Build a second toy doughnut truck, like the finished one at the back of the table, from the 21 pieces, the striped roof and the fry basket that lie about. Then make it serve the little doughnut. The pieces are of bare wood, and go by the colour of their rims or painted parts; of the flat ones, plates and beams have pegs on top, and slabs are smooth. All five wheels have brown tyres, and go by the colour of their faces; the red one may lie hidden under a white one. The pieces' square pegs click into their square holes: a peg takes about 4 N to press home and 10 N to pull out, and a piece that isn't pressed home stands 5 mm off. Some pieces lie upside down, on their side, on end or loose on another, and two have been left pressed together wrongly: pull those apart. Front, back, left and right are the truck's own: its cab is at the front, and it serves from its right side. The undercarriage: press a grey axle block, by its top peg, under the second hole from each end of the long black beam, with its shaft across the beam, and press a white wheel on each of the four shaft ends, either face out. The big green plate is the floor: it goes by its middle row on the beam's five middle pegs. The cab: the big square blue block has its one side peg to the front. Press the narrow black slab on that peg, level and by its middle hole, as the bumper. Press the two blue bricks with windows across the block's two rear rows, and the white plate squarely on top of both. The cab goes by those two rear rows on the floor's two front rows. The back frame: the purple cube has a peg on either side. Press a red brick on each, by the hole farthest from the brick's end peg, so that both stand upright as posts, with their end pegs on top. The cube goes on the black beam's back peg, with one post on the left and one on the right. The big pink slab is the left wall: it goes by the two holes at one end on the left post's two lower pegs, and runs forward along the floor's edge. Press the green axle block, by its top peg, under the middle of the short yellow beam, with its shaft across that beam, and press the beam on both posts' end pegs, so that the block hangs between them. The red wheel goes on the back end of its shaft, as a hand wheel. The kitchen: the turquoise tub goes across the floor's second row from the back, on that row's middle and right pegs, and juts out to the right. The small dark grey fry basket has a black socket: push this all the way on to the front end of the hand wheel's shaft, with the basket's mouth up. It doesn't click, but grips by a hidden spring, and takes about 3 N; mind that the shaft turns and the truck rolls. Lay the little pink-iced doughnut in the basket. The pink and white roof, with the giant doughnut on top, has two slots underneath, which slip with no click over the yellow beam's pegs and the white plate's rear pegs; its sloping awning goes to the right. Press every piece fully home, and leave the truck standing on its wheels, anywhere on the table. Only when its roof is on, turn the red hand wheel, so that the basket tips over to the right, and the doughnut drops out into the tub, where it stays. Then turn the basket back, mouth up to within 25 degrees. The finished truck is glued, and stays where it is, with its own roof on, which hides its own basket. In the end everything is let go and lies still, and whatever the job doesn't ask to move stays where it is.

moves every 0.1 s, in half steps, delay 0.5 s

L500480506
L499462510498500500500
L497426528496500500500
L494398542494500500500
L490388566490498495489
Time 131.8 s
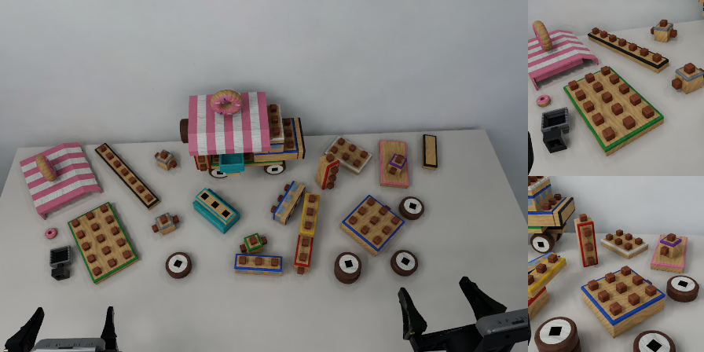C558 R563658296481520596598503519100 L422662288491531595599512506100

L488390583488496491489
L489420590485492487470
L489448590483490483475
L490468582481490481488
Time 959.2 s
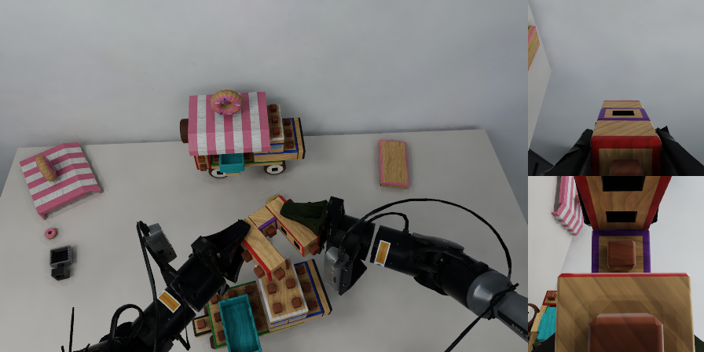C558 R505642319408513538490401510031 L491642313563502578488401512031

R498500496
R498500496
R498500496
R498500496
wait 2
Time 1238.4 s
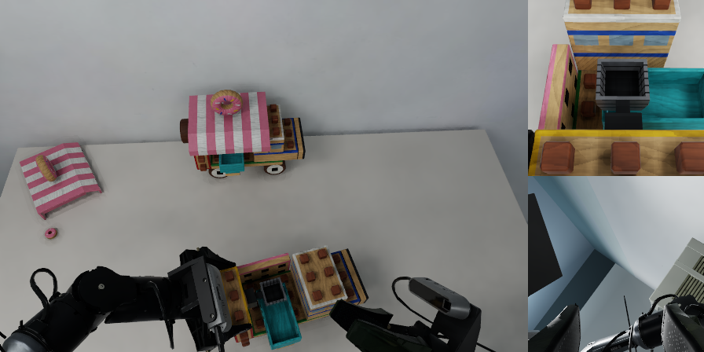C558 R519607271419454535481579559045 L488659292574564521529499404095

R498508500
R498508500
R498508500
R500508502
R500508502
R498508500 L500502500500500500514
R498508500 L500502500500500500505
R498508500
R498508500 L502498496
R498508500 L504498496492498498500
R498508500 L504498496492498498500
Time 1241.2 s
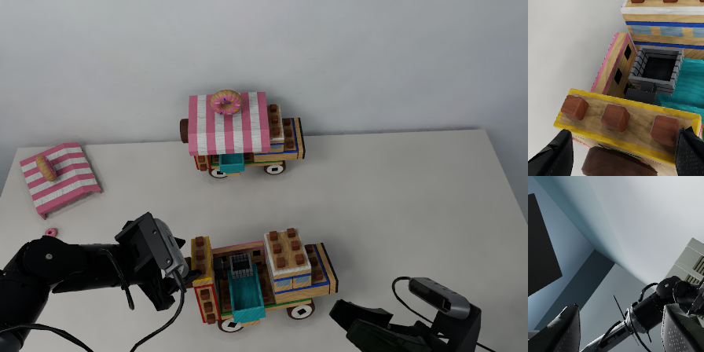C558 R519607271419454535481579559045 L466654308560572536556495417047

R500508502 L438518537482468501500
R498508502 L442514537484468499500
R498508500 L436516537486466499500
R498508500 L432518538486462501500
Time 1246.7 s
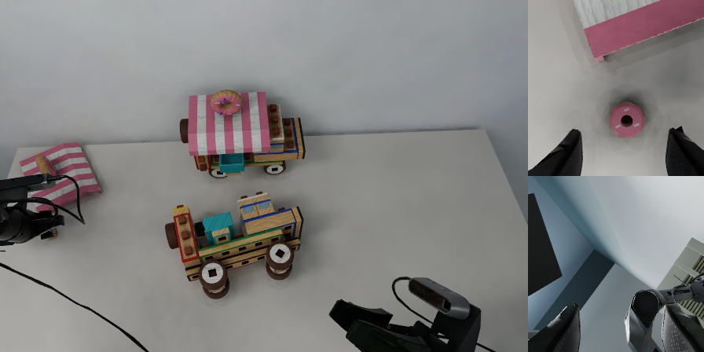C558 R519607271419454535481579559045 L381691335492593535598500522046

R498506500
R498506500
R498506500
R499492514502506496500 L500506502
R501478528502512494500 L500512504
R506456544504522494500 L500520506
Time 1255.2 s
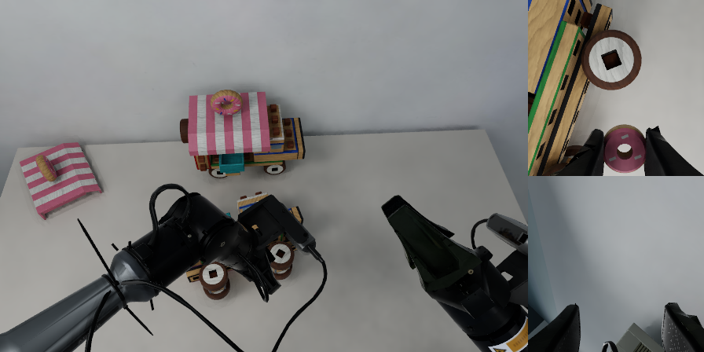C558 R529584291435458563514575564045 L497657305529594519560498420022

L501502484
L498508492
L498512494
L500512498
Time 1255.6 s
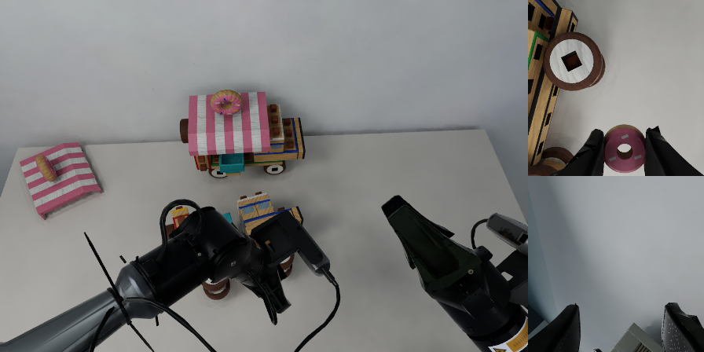C558 R529584291435458563514575564045 L501656299530594518555498417022

L502508498
L502506500
L502508500
L500506500
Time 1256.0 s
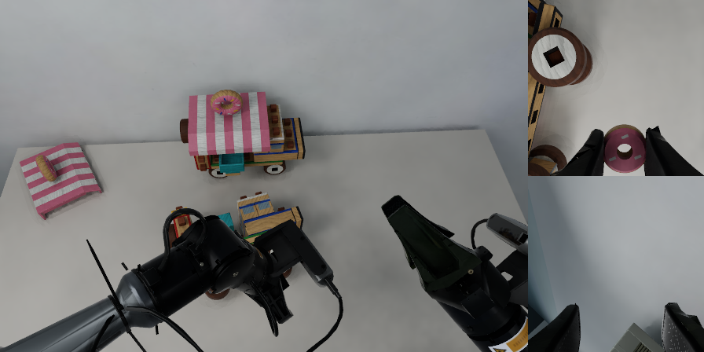C558 R529584291435458563514575564045 L501658297529594517554498416022

hold
hold
hold
hold
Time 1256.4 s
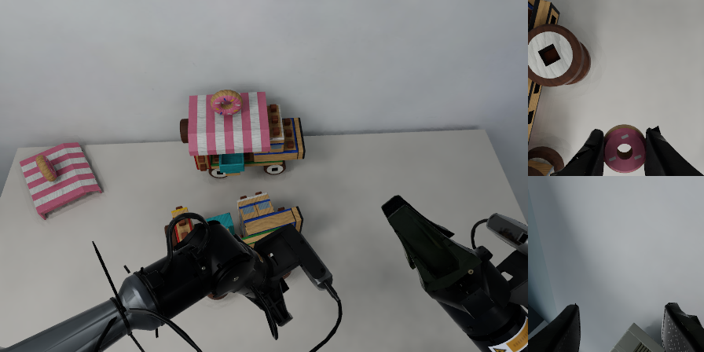C558 R529584291435458563514575564045 L501660297530594517554498416023

hold
L500496500
hold
hold
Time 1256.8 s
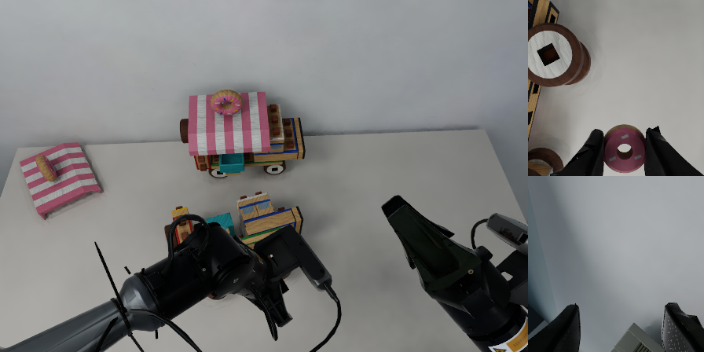C558 R529584291435458563514575564045 L501661297530594517555498416023

hold
hold
L500502500
L500504500
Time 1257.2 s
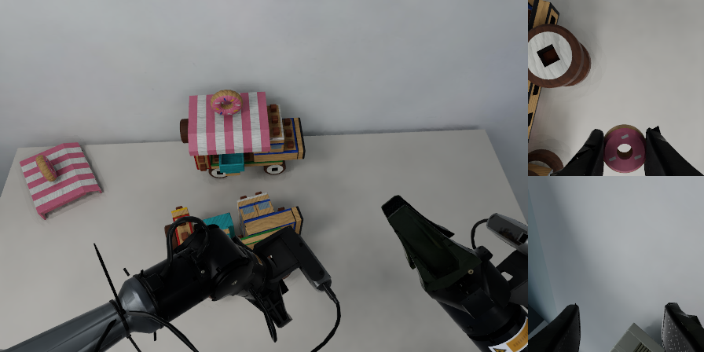C558 R529584291435458563514575564045 L501661297530594518554499416023

L500510498
L500514498500502500490
L500514498
L500514500
L500510500
L500508500
L500506498
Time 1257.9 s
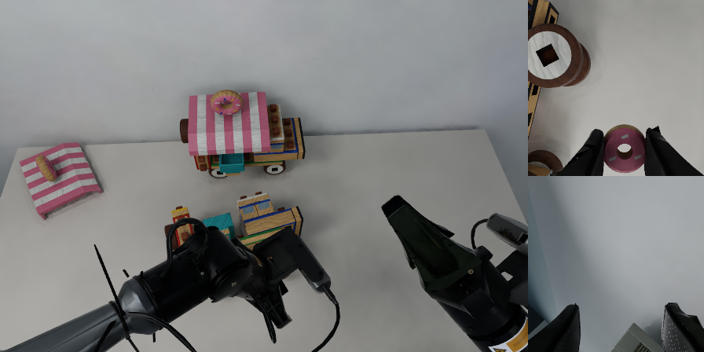C558 R529584291435458563514575564045 L501662297530593518554499416023

L502504500
hold
hold
L502502500500502500514
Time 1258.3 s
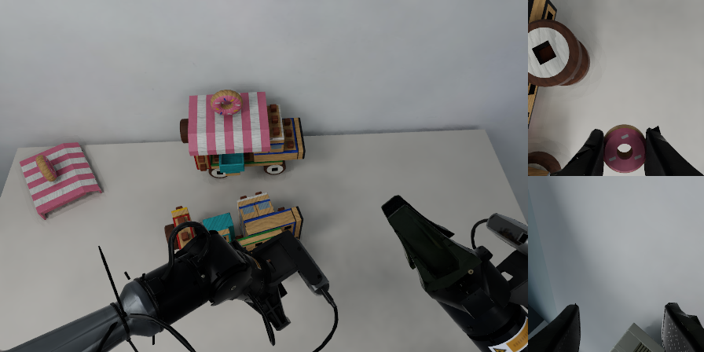C558 R529584291435458563514575564045 L501663296531593519554499416023

L502502500500502500514
L502502500500502500512
hold
hold
hold
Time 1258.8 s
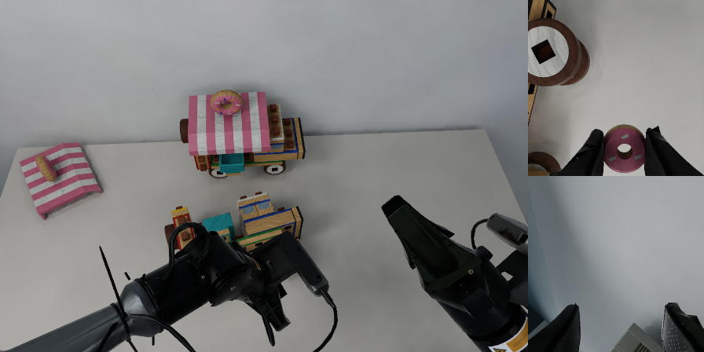C558 R529584291435458563514575564045 L501664296531593519554499416024

hold
L498494498
L498486496
L494470496
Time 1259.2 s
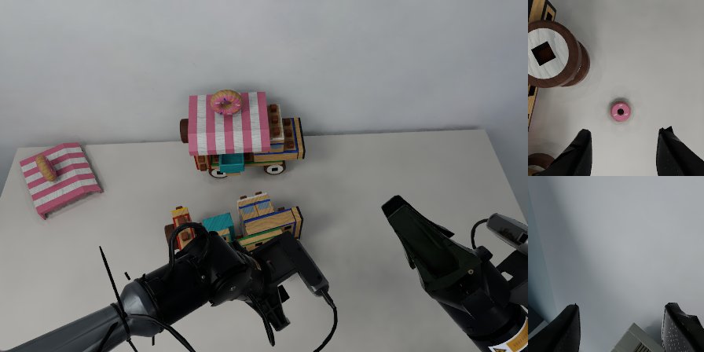C558 R529584291435458563514575564045 L501664297531593519554499416036

L492456494
L492450494
L490454493
L492464496
L492472496
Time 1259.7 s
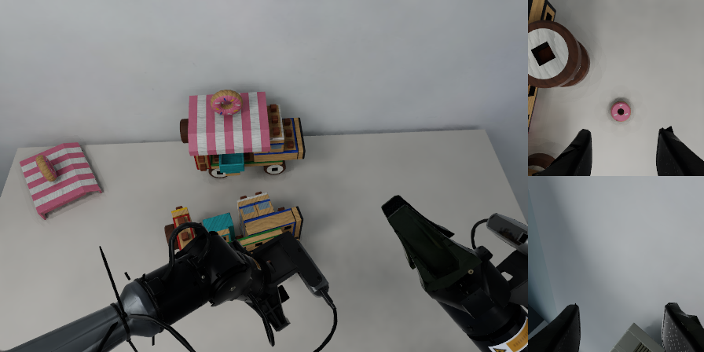C558 R529584291435458563514575564045 L501662296531593519553499415036

L494480498
L494486498
L496490500
L496490500
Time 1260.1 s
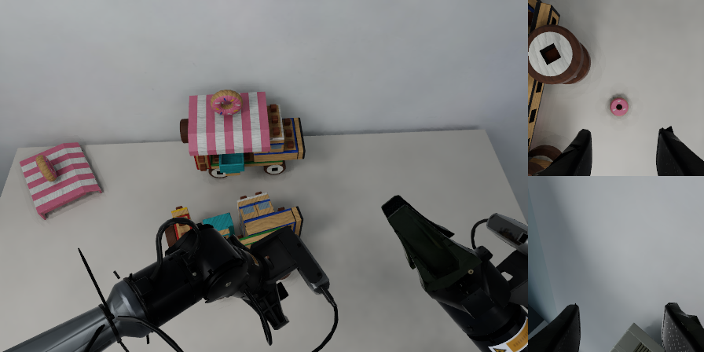C558 R529584291435458563514575564045 L500657296531593518553499415036

L496490500
L496490500
L496490500
L496490500
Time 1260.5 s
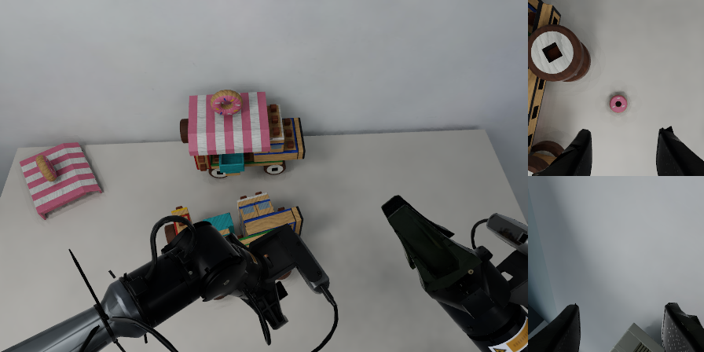C558 R529584291435458563514575564045 L500655295531593518553499415036

L496492500
L498494502
hold
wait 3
L502518502500500502500
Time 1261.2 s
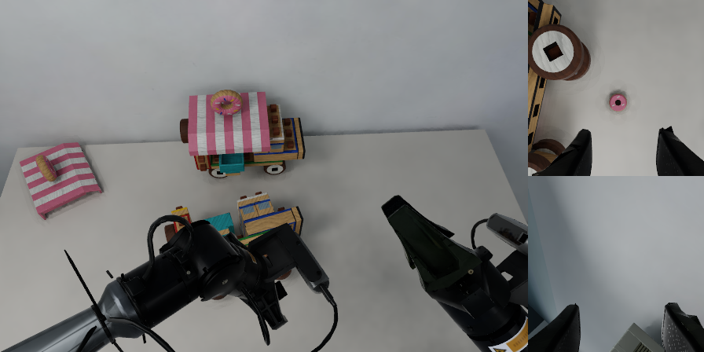C558 R529584291435458563514575564045 L500654295531593518552499415036

L504534504498500504500
L506562508496500508500
L507588510493500512500
L506588508493500512500
L504592506493500512507
L502594506493498512507
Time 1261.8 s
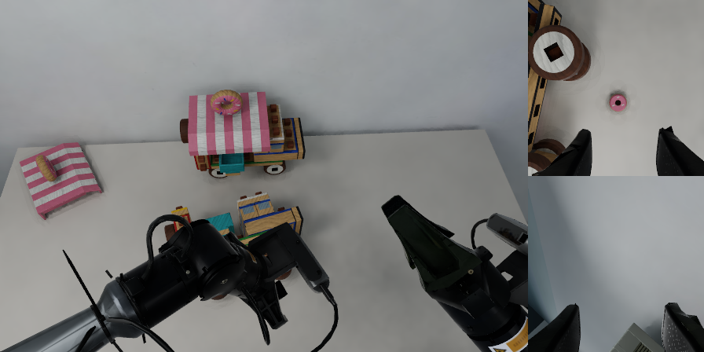C558 R529584291435458563514575564045 L500654295531593518553499415036

L500594504493498512500
L496588502493500512500
L494576498495500510500
L494566498496500508500
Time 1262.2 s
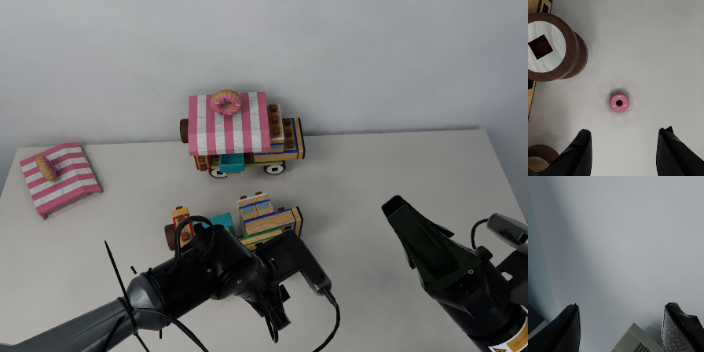C558 R529584291435458563514575564045 L500666296526595515553499415039

L496556498498500506500
L498540498
L498536498498500504500
L498536496
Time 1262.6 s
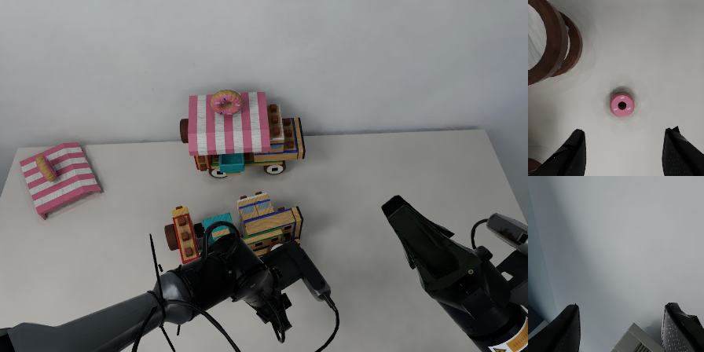C558 R529584291435458563514575564045 L500678296520597511554499416042

L498536496
L496536496
L496532496498502504500
L498532498
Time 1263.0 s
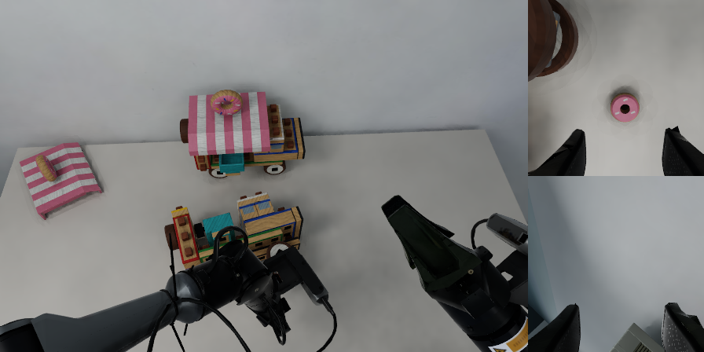C558 R529584291435458563514575564045 L500683297518598511554499416042

L498532498
L498528498
L498524498
L496520496
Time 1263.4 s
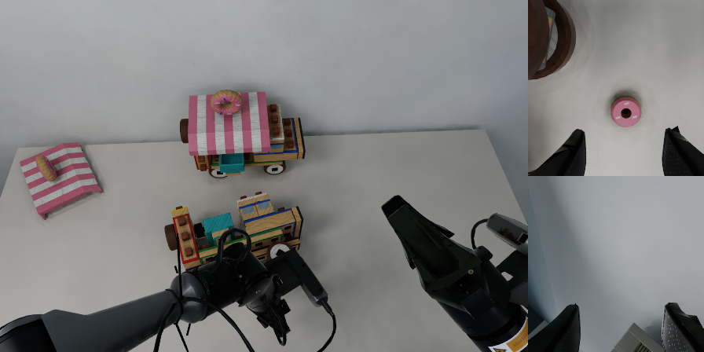C558 R529584291435458563514575564045 L500687297518598510554499416042

L496518496
L496518496
L496516496
L496516496
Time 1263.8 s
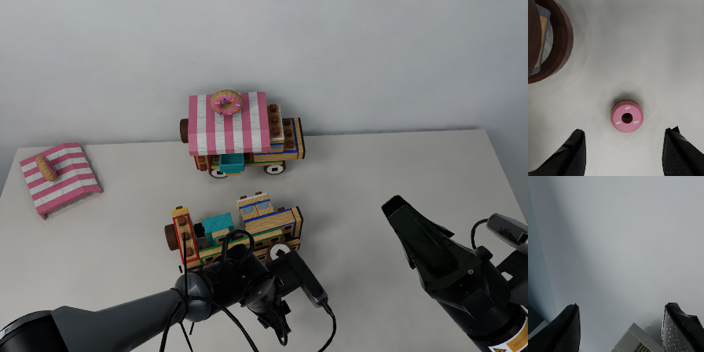C558 R529584291435458563514575564045 L500689297517598510554499416042

L496516496
L496516496
L496516496
L496514496
L498510498
L500504498
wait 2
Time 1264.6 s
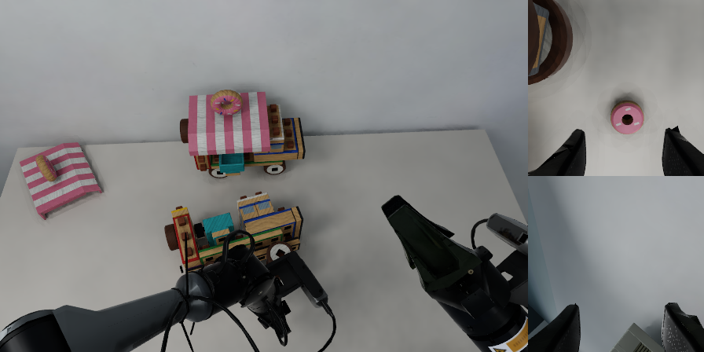C558 R529584291435458563514575564045 L500690297517598510554499416042

L502506498
L502512500
L504522498
L506532496
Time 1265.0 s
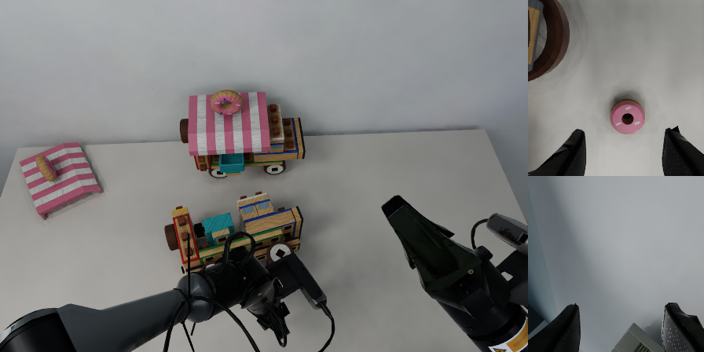C558 R529584291435458563514575564045 L499691297516598510554499416042

L508536498
L508536500
L508530500
L506526500
L506520498
L504514498
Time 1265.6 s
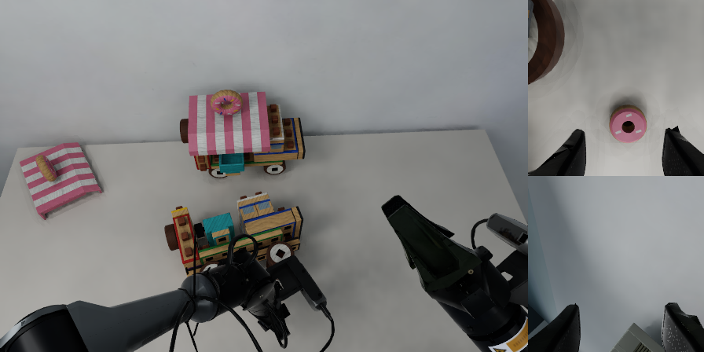C558 R529584291435458563514575564045 L500696297516598510554499416042

L504508498
L502504498
L502502496
L502502496
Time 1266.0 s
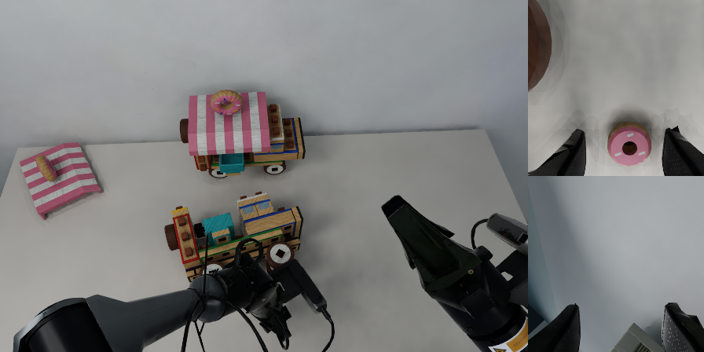C558 R529584291435458563514575564045 L501699297516598510554500416042

L502502496500500500460
L502502496500500500460
L502502496500500500472
L500502498500500500478
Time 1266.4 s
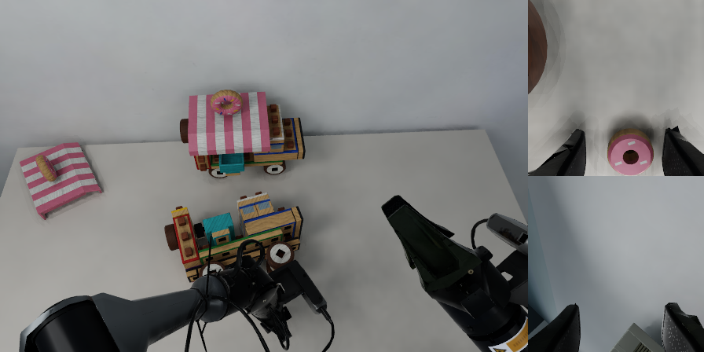C558 R529584291435458563514575564045 L501700297516598510554500416042

L500502498500500500478
L500502498500500500478
L500492498
L500480496
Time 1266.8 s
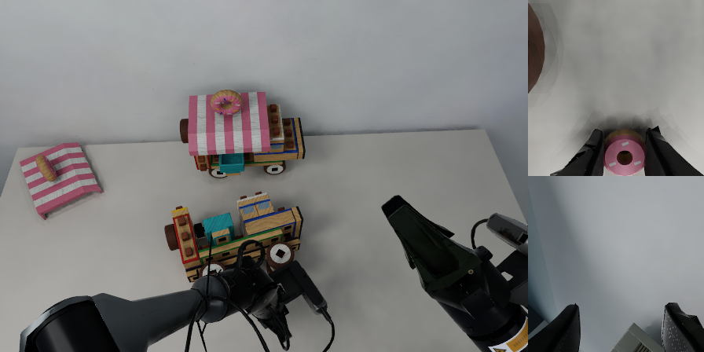C558 R529584291435458563514575564045 L501700297516598510554500416023

L500454498
L500428498500500498490
L504392500504500492490
L506368502509500486490
L500356498513500485490
L494352496513500485490
L480354493513498485490
L468356494513494485490
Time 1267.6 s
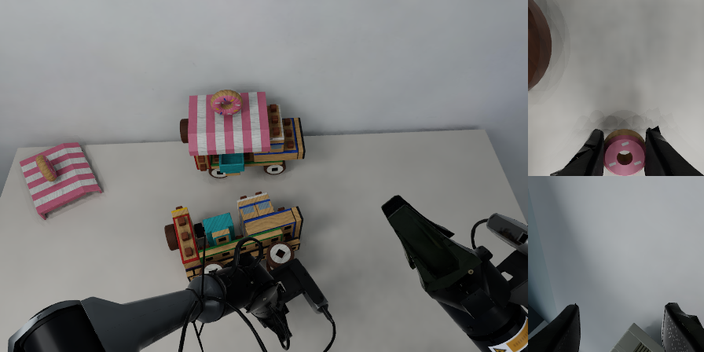C558 R529584291435458563514575564045 L501693297517598510553499415022

L439374511511484485490
L416390528511474487490
L408424539509468490490
L412450541504468492490
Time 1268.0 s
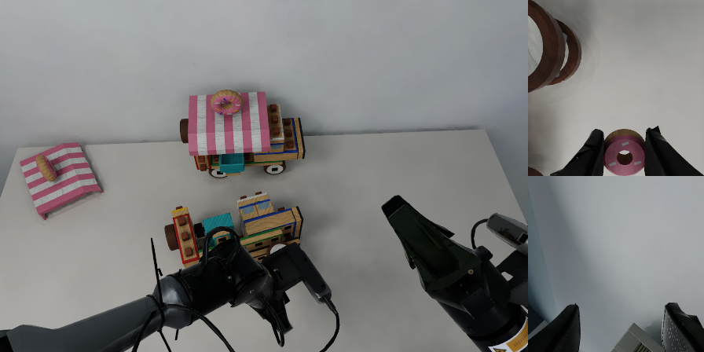C558 R529584291435458563514575564045 L500668296527595517553501415022

L416468540502468494490
L414480533502466496490
L414486527500466496490
L419488526500468494490
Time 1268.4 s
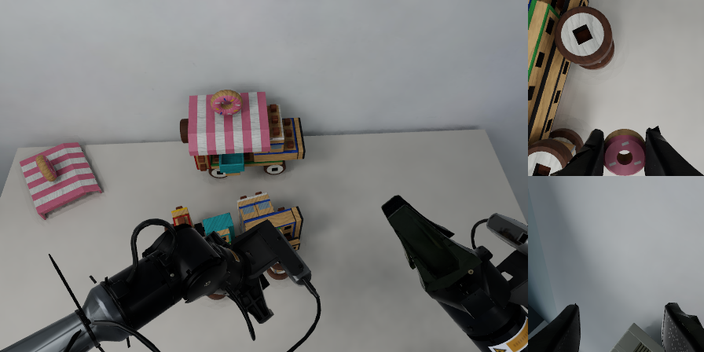C558 R529584291435458563514575564045 L489653301530592527563502423022

L417492526500468494490
L417496522500466494490
L423496520502470496490
L425506520502470496490
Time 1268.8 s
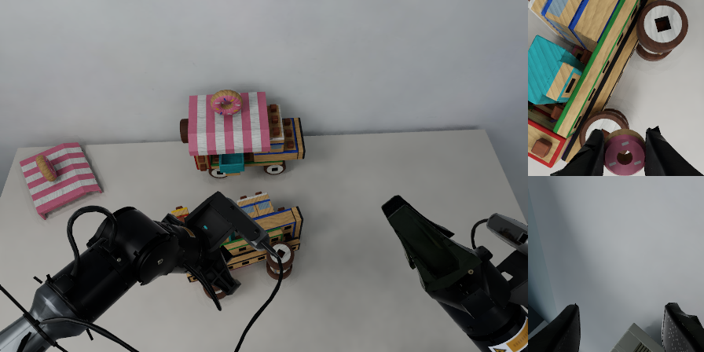C558 R529584291435458563514575564045 L477650307527591533575502434022

L425516520500470496490
L425524520500468498490
L431536518498472498490
L437546515496474500490
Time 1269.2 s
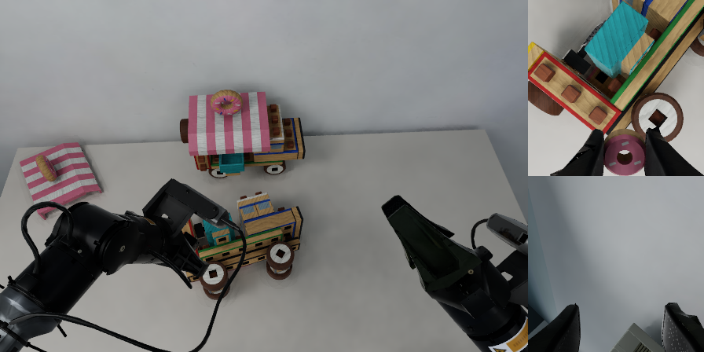C558 R529584291435458563514575564045 L463651311521591537586501449022

L439554515494474500490
L461538512494482500490
L462544508492484500490
L460552504490484499490
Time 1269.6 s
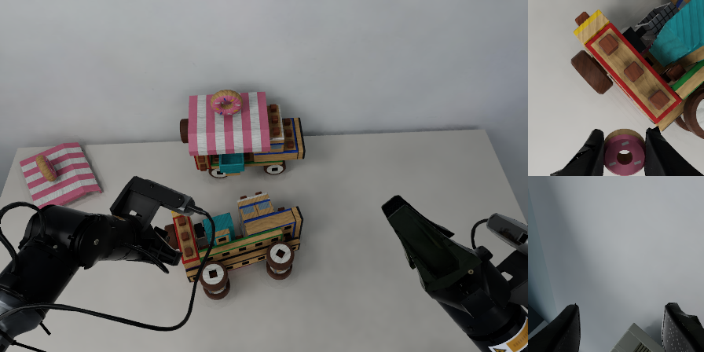C558 R529584291435458563514575564045 L449657314514591538594500466022

L450568501488480499490
L466548502492486500490
L466548498492486500490
L460552494492484500490
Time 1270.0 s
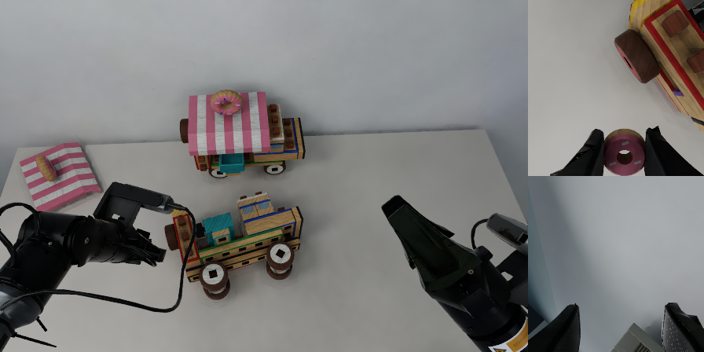C558 R529584291435458563514575564045 L442663316510593536597500474022

L450566489490480499490
L464548492492484500490
L465546488492484500490
L461550484490482499490
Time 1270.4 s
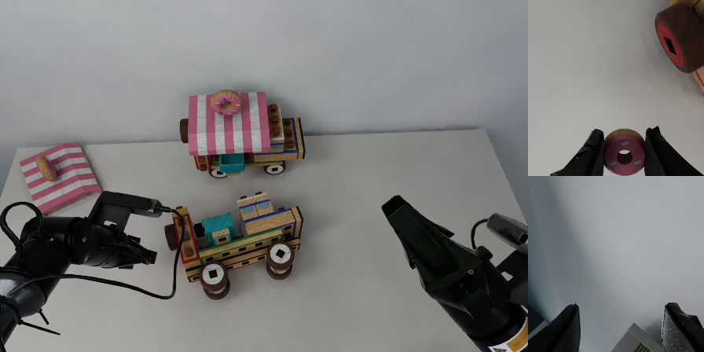C558 R529584291435458563514575564045 L436672315506595531598499483022

L455558480488480499490
L459564478490482499490
L465566478492484500490
L477558487494488498490
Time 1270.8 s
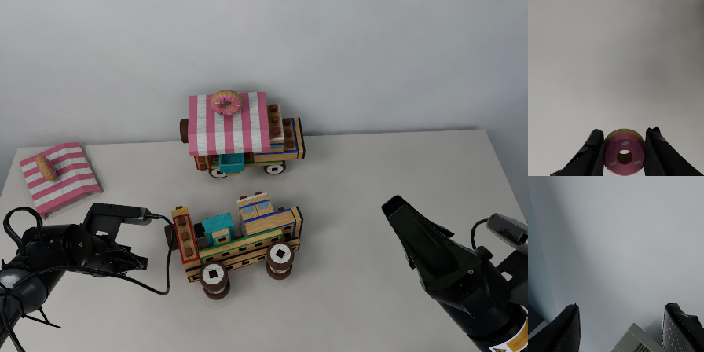C558 R529584291435458563514575564045 L429682313503596526600499491022

L486550493498492498490
L494536500
L496528502
L498520502
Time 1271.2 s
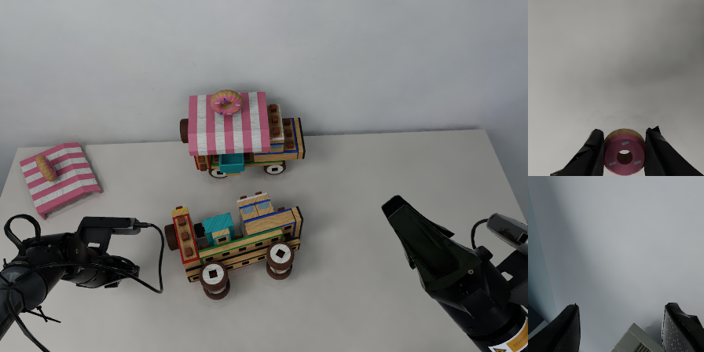C558 R529584291435458563514575564045 L422693308500598519600500501022

L498516502
L498510500
L498504500
hold
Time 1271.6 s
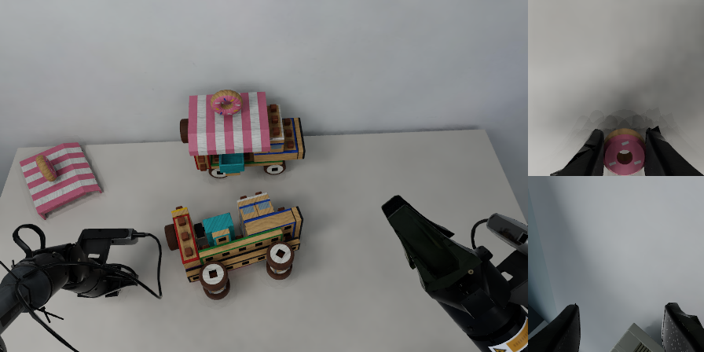C558 R529584291435458563514575564045 L421699308500598519600499503022

hold
L498502500500498500516
L498502500498498500516
L498504500498498500513
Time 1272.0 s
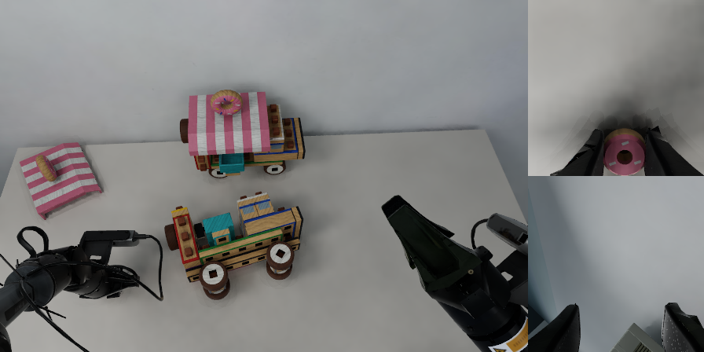C558 R529584291435458563514575564045 L421700308500598519600499503022

hold
hold
hold
hold
L500494498
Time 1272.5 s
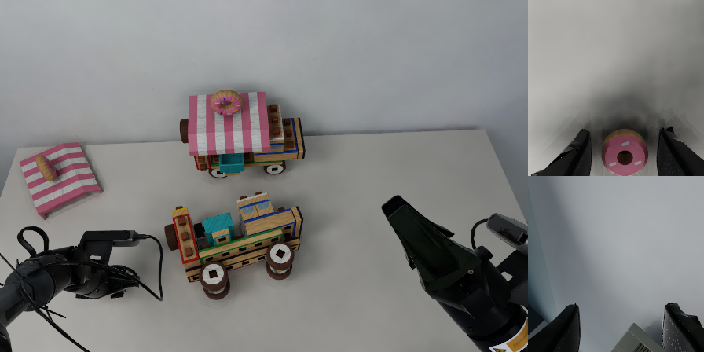C558 R529584291435458563514575564045 L421701308500598519600499503037

L498488498
L498476494
L498462492
L498456494
L498458498
L498466500
L496472502
L496478504
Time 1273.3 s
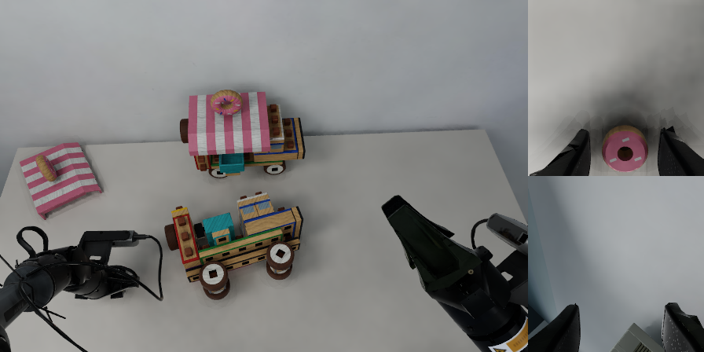C558 R529584291435458563514575564045 L421699307500598518600499503037

L496484504
L496486504
L496488504
L496488504
